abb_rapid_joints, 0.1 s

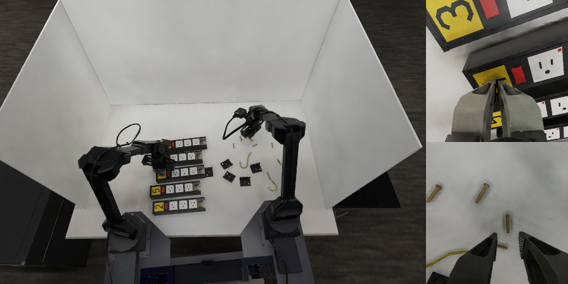R joints 2 36 5 -2 49 -36, 443 -273 48, -2 0 -100, 64 -77 -1, 21. L joints -20 19 36 0 44 -2, 275 189 57, -15 5 -99, -33 -94 0, 0. Camera -155 -35 1071, 49 -3 -87, -10 -99 -2
T_ROB_R: MoveAbsJ [1.6,35.5,5.5,-1.9,49.3,-36.4], vmax, fine, tool0;
T_ROB_R: g_MoveTo 21.3;
T_ROB_L: MoveAbsJ [-19.8,18.6,35.9,-0.2,44.2,-1.6], vmax, fine, tool0;
T_ROB_L: g_MoveTo 0.0;

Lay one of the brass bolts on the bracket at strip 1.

T_ROB_R: MoveAbsJ [1.0,38.3,5.7,-2.1,46.1,-40.3], vmax, fine, tool0;
T_ROB_R: g_MoveTo 22.0;
T_ROB_L: MoveAbsJ [-19.7,19.2,36.1,-0.2,43.5,-1.5], vmax, fine, tool0;
